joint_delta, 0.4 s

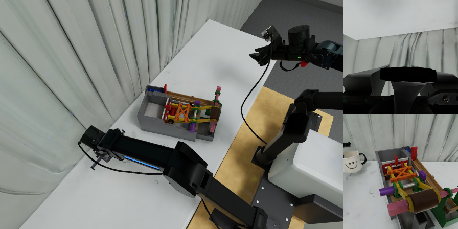R joints -14 41 34 -23 0 1, 281 -317 276, 83 -16 -53, 21 98 3, 43. L joints 8 142 120 -42 8 8, 578 325 101, 43 -6 -90, 3 100 -5, 6. Camera 192 420 874, 30 -42 -86, -83 -56 -1

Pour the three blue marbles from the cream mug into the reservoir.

R500500500500500500499 L500490513513506496494
